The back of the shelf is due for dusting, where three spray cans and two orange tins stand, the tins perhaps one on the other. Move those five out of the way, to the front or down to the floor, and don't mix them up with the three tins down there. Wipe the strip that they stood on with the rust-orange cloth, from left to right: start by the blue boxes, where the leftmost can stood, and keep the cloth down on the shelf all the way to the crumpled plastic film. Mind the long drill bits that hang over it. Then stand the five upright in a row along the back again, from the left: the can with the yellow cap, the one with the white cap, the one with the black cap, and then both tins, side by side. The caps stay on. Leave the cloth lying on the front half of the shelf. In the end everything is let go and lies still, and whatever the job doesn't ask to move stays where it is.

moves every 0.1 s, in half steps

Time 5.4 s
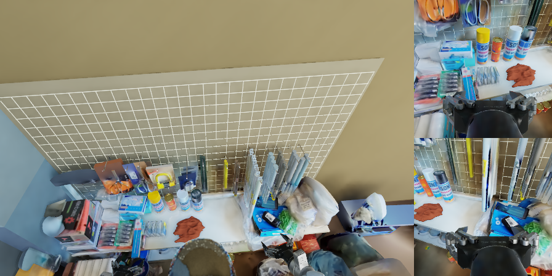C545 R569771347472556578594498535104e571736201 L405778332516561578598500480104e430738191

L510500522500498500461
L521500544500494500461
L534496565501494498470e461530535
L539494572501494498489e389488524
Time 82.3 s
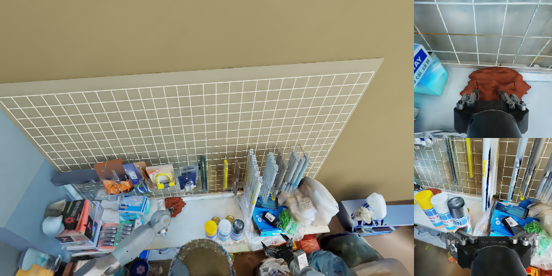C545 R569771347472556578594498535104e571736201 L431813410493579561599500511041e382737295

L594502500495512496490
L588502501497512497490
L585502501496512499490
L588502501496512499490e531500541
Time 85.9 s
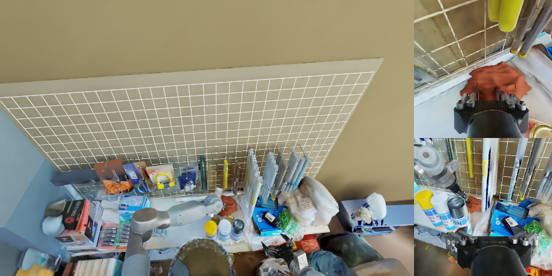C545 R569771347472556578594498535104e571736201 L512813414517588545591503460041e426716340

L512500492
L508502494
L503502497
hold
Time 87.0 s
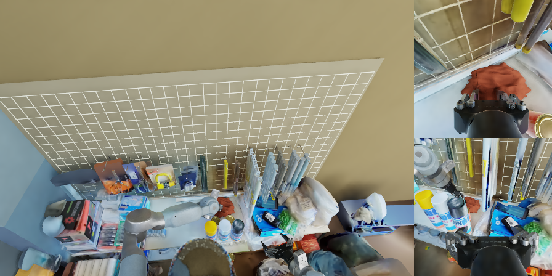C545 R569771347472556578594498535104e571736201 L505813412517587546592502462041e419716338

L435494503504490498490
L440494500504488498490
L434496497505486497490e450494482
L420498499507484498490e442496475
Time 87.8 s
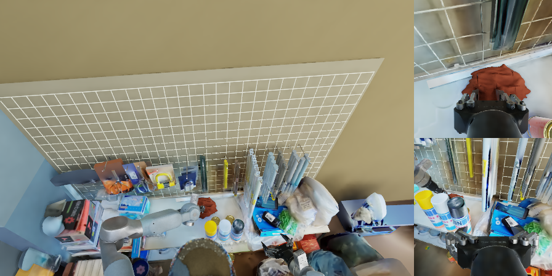C545 R569771347472556578594498535104e571736201 L478812410510584553598502478041e398714329

L454500493503494500490e465514471
L438498490504490498490e454514462
L416502485504486498490
L453498494503492500490
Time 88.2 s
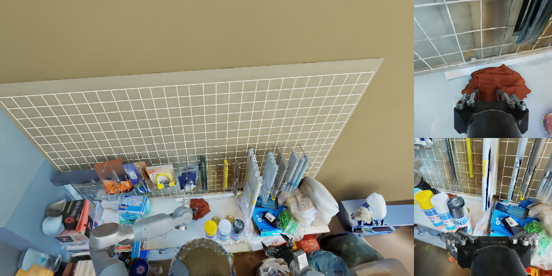C545 R569771347472556578594498535104e571736201 L467813408508583556599501484041e390716323

L460498482503494500490
L450500469504492498490
L431504458504490498490
L451506443504492498490e455516444
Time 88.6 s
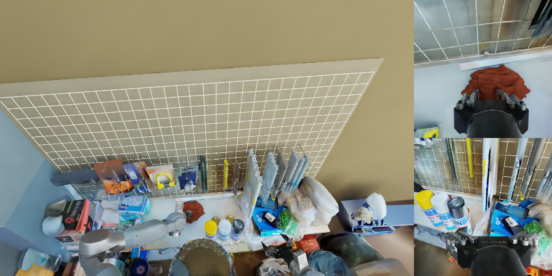C545 R569771347472556578594498535104e571736201 L457813402506581559599501489041e383716316

L470506433504494501490e462522445
L485508428504496498490
L494504430
L494506432503498500490
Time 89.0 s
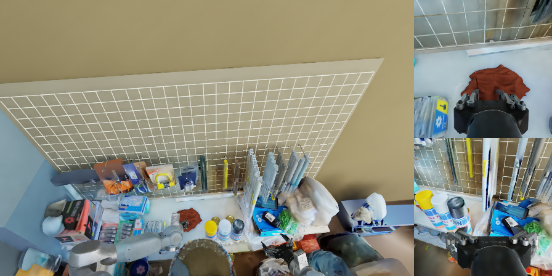C545 R569771347472556578594498535104e571736201 L454814388505579561600500492041e377718307

L501506443
L497504453
L494500464e487512471
L494500469e489514473
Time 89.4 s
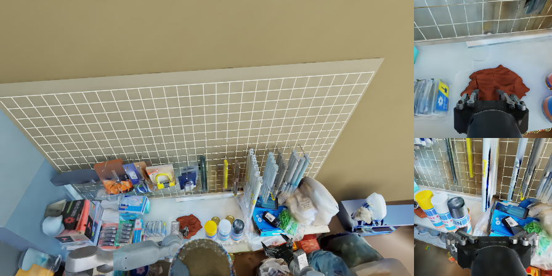C545 R569771347472556578594498535104e571736201 L455815379505579561600500491041e375720303

L495498475503498500490
L495496488
L495498488
L493498489
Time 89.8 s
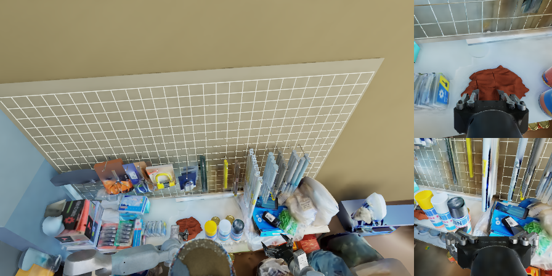C545 R569771347472556578594498535104e571736201 L455814376505578562600500492040e374721300

L493498489
L495498491500498500462
L495498491500498500462
L493496489500500503462
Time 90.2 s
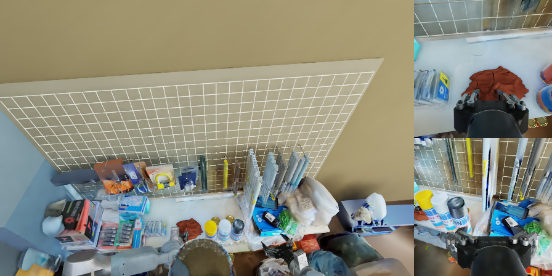C545 R569771347472556578594498535104e571736201 L455814373505578562600500492039e374721300

L492498494
L493500499
L493500502
L493500502
L493500502
L493500502
L493500502
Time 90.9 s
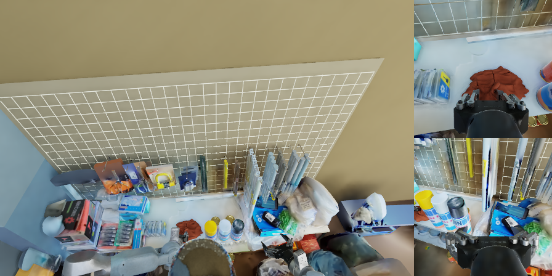C545 R569771347472556578594498535104e571736201 L455814373505578562600501491039e373721300

L493498502
L496498502
hold
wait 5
L500500500501500498524
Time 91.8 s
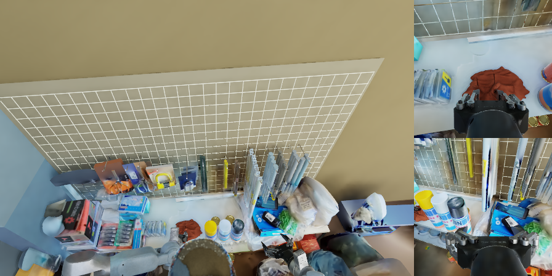C545 R569771347472556578594498535104e571736201 L454814373504578562600501492039e373721299

L500500500500500500524
L501502498498500499522
L503500500498500499507
hold
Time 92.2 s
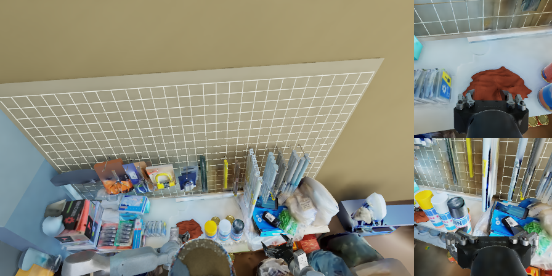C545 R569771347472556578594498535104e571736201 L454814373505578562600500492061e373721299

hold
hold
hold
L500484487
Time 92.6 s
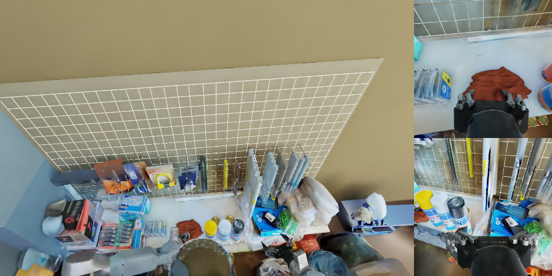C545 R569771347472556578594498535104e571736201 L454813372505578562600500492061e373720299

L499468473
L499446457
L500432448
L525430445507512498500
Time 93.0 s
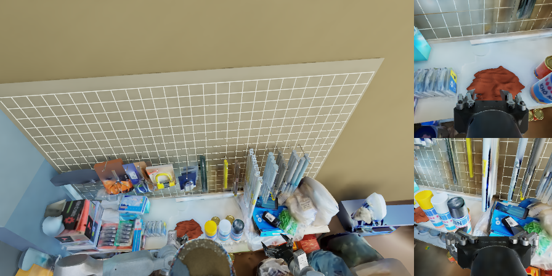C545 R569771347472556578594498535104e571736201 L454802365505578563600501491061e369717295

L548436446513524497500e481494463
L563466453514530496500e489506470
L569486467514532493500
L567498473514534496500
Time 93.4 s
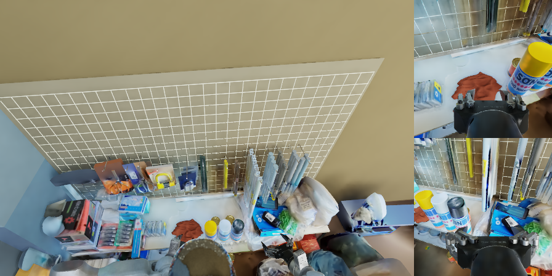C545 R569771347472556578594498535104e571736201 L467794359522569569595500470061e367717291

L565500476514534499500
L559504476513532497500
L552504481511526499500e502512491
L538504485508520499500e502514491
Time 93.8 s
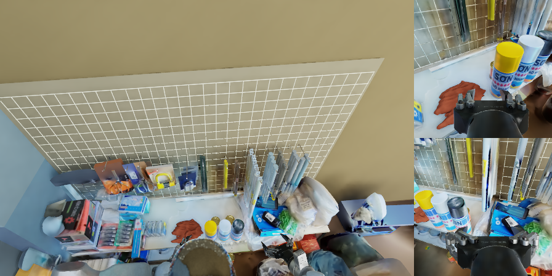C545 R569771347472556578594498535104e571736201 L479793355538561569587503450061e367718290

L523504488504512498500
L516502493504508498500
L518504491504510498500
L520504491503510500500
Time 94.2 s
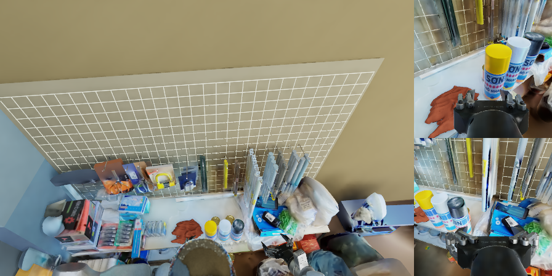C545 R569771347472556578594498535104e571736201 L483793354543558569583504444061e368719290

L516504493503508500500
L516500493503508500500
L512502495503506500500
L514500496503506500500
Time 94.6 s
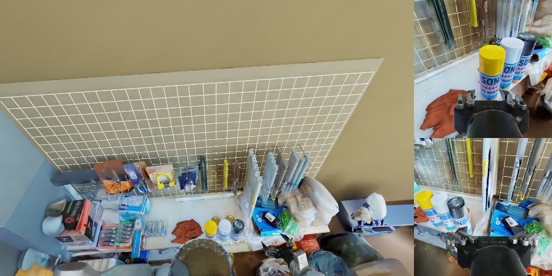C545 R569771347472556578594498535104e571736201 L486792353547556568580506440061e368719290

L512502495501506498500
L512502495501506498500
L505502497
L503502497
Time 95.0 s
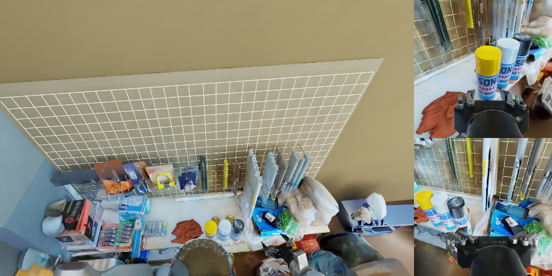C545 R569771347472556578594498535104e571736201 L488792353549556567578506438061e368719291

hold
hold
hold
L517510520500500500525
L530516538500502500525
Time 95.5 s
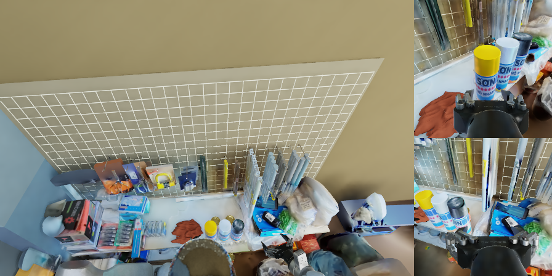C545 R569771347472556578594498535104e571736201 L490794355550556566578505437075e370720293

L530514546502500501518
L519510539502500501505
L518508531
L514506527
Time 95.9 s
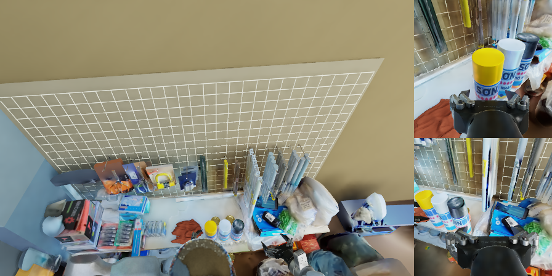C545 R569771347472556578594498535104e571736201 L495796362550556567578506437086e374724298

L512504520e513516506
L507502514e508514499
L507504511
L509504508
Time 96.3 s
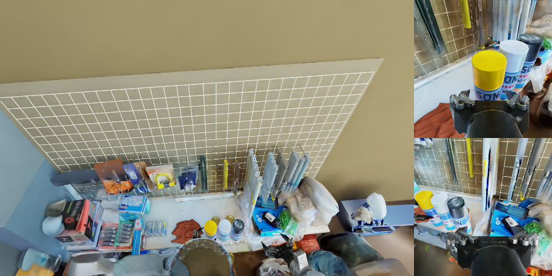C545 R569771347472556578594498535104e571736201 L497796364550555567578506437086e376726299

L508504509
L506504508
L505502509
L505502509
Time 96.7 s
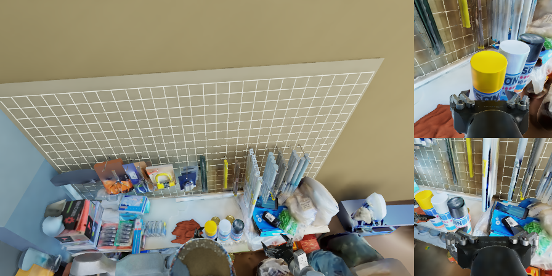C545 R569771347472556578594498535104e571736201 L498797366550556567578506437086e377726300

L504500508
hold
hold
hold
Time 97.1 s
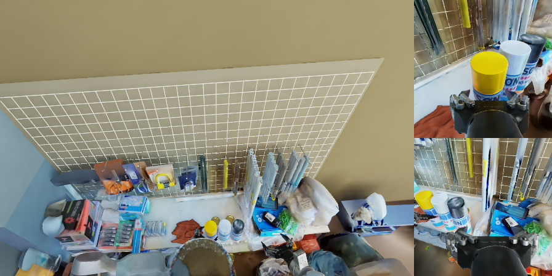C545 R569771347472556578594498535104e571736201 L498797366550556567578506437086e378727301

L500500500500500500460
L500500500500500500460
L500500500500500500460
L500500500500500500460
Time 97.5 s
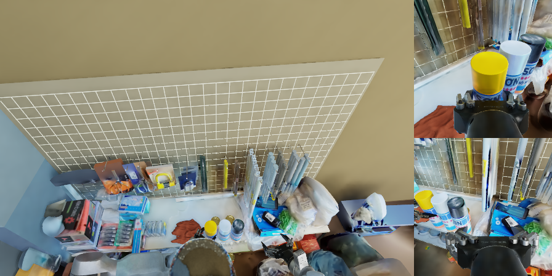C545 R569771347472556578594498535104e571736201 L498797366550556567578506437066e378727301

L500500500500500500460
L500500500500500500460
L501482498
L500462497
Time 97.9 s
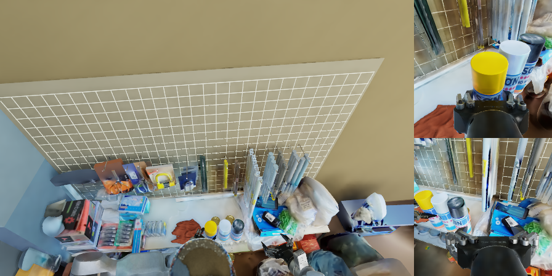C545 R569771347472556578594498535104e571736201 L498797366549556566577506437066e377727301

L490432499501496498490
L481414505504494498490
L461428512504492498490
L445448519503488497490e465478455
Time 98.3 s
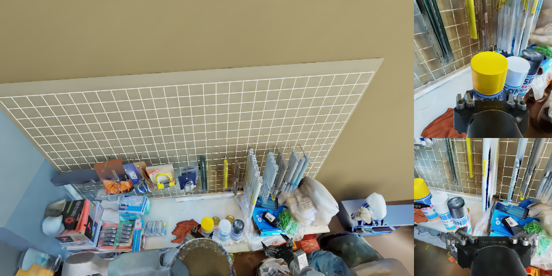C545 R569771347472556578594498535104e571736201 L492784367546556569580506441066e373721298

L432462522501486498490e465480448
L461476509500492497490
L460484511503492497490
L445486516503488497490
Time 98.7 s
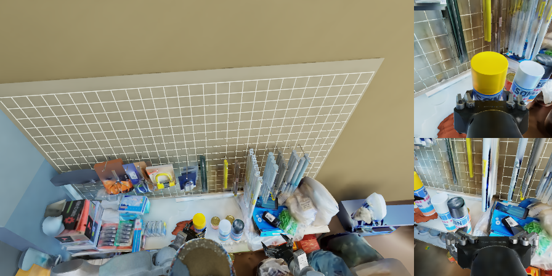C545 R569771347472556578594498535104e571736201 L482780370542555572585505447066e367718291

L425484524501484498490
L454484514501490498490
L455482517501490498490
L442480519503488497490
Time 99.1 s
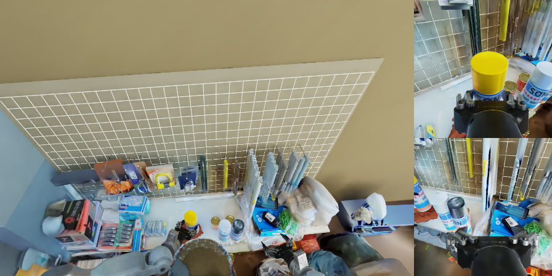C545 R569771347472556578594498535104e571736201 L473779372537556574588504453066e364714286

L426478527504486498490e479476454
L452484517501490498490e488490467
L452488514501490498490
L441488518501488498490
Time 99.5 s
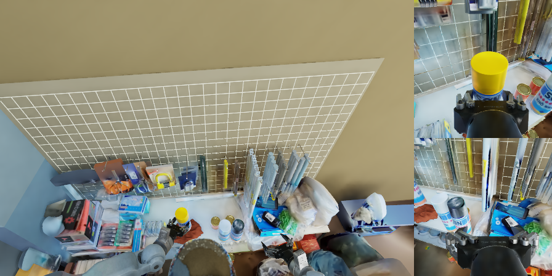C545 R569771347472556578594498535104e571736201 L459777376531555578592503461066e361709278

L424486522501484498490
L451486519503490500490
L451486519503490500490
L439486520501488498490
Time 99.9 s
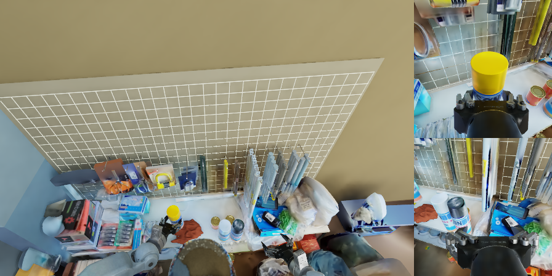C545 R569771347472556578594498535104e571736201 L448776379525555580595502469066e358705274

L421486526503484500490
L446486520503490500490
L449490517503490500490
L436490520503486500490e496490473
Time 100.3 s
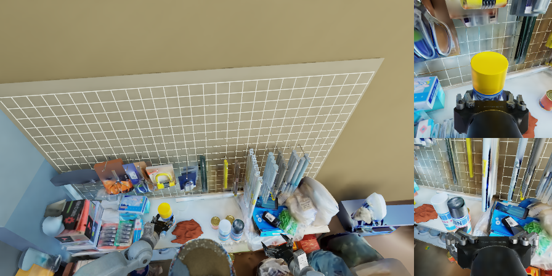C545 R569771347472556578594498535104e571736201 L436774382518555582597502477066e357701269

L421492523503484500490e494488469
L449496515501490498490
L454498527501488498490
L453498544501486498490
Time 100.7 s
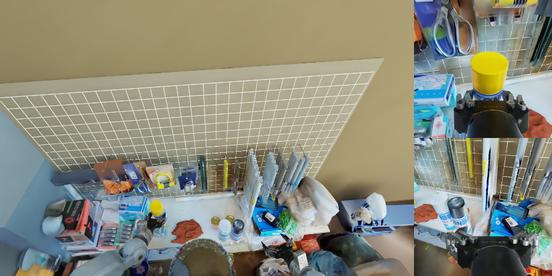C545 R569771347472556578594498535104e571736201 L426775386512555583599501485066e357701267

L444496558503482500490
L462518555504482498490
L483544548504484498490
L494558539501486498490
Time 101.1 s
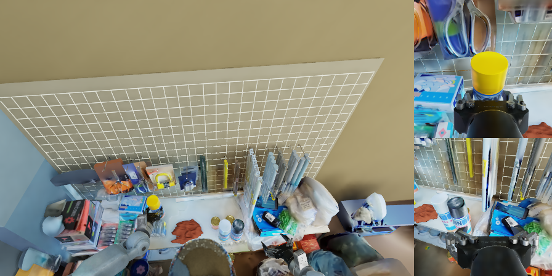C545 R569771347472556578594498535104e571736201 L420781396502553585600500497066e359708274

L492556535498486499490
L491544536500486500490
L493536533501488498490e523550522
L494520532501490498490e520540517
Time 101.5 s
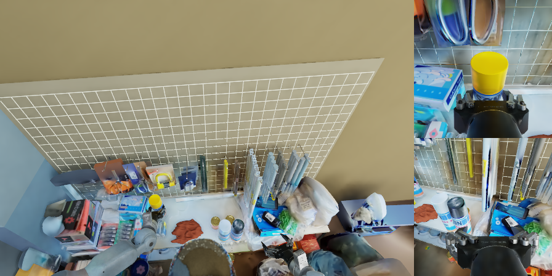C545 R569771347472556578594498535104e571736201 L419790403496554584600499505066e364717280

L491506529500492500490
L494496529502494501490
L494492526
L498492522503496500490
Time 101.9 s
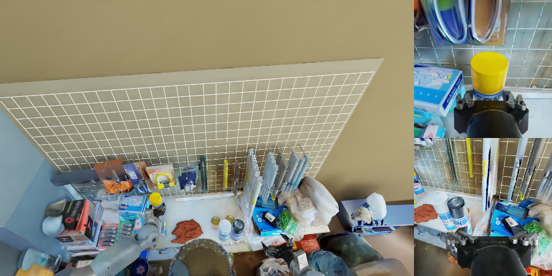C545 R569771347472556578594498535104e571736201 L418791407492554584600500509066e366720283

L496496517
L500500513
L497500510
L498502512
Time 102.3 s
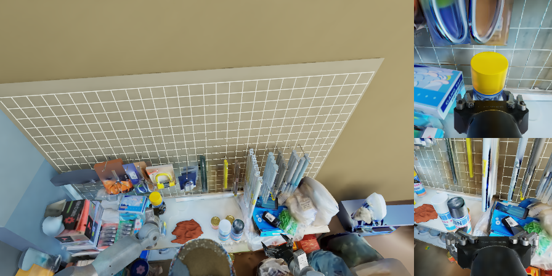C545 R569771347472556578594498535104e571736201 L417792409492554584599500510066e367721284

L499502510
L501502506
hold
hold
hold
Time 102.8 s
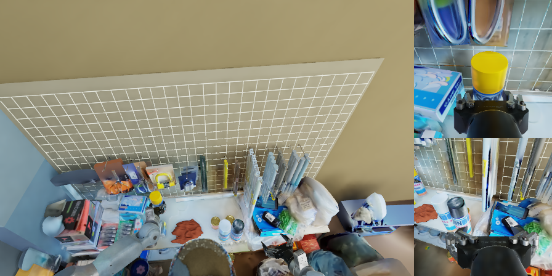C545 R569771347472556578594498535104e571736201 L417792410492553584599500510066e367722285

L500502500500498500521
L500502500500498500521
L500500500500500500518
L497500497500500500506
